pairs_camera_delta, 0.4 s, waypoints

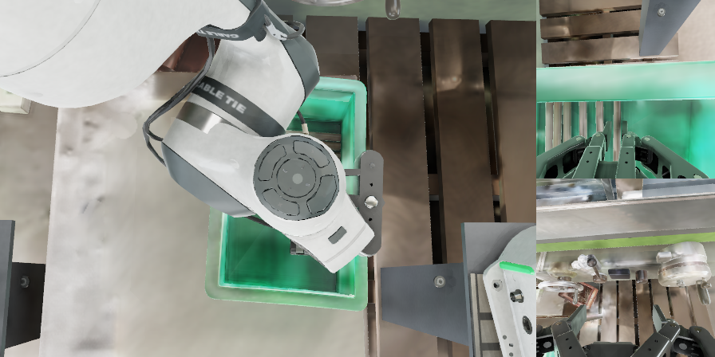R 468 -273 423, -6 -33 94, 99 6 9, 89. L 51 44 773, 9 13 99, -6 99 -12, 19. Camera 809, 5 -18 -98

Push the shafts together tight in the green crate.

L: position x=-13 y=+10 z=-11 rotation rx=-3.1 ry=-0.2 rz=+1.3 grip=-19
